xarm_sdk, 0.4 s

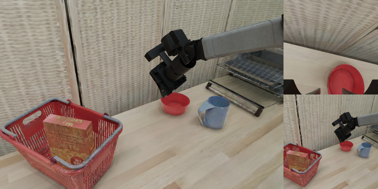R 503 18 111, 68 -7 -73, 17 -96 24, 43. Camera 4 465 497, 72 -47 -51, -55 -84 1
arm.set_servo_cartesian([503.0, 17.7, 110.7, 161.7, -39.8, 21.9])
arm.set_gripper_position(497)

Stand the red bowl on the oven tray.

arm.set_servo_cartesian([517.0, 21.8, 89.9, 163.8, -39.5, 20.9])
arm.set_gripper_position(510)
